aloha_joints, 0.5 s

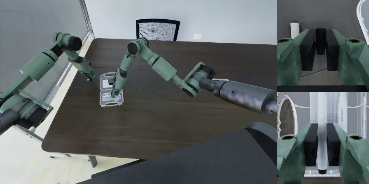R joints 151 -91 -109 -60 44 95 -41, 603 -5 39, 5 39 -92, 99 -14 0, 10. L joints 17 101 -63 -34 -31 83 -1, 771 110 46, 20 -15 -97, -63 -78 -1, 12. Torso joints 552. Base. Head -17 53. Camera 107 -16 677, 58 -17 -79, -28 -96 0
[0.303, 1.763, -1.100, -0.592, -0.538, 1.448, -0.024, 0.16, 2.634, -1.586, -1.901, -1.046, 0.773, 1.657, -0.711, 0.13, 0.552, 0.000, 0.000, 0.000, -0.290, 0.930]

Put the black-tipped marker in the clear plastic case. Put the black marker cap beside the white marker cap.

[0.323, 1.769, -1.055, -0.546, -0.566, 1.381, -0.013, 0.00, 2.612, -1.598, -1.888, -1.030, 0.752, 1.631, -0.734, 0.00, 0.552, 0.000, 0.000, 0.000, -0.289, 0.929]
